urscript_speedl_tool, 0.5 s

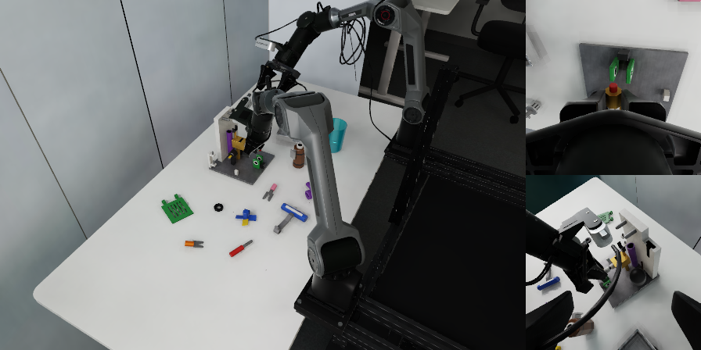R 20 636 1057, -54 67 -51, -49 24 84, 100. L -21 765 938, -13 93 34, -46 24 -85, 17. Camera 851, 0 69 73, 100 0 0

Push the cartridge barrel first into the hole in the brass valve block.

speedl(in_tool([0.000, 0.000, 0.000, 0.00, 0.00, 0.00]), a=5) # right
rq_move(0) # right
speedl(in_tool([-0.004, -0.001, 0.002, 0.00, 0.00, 0.01]), a=5) # left
rq_move(255) # left
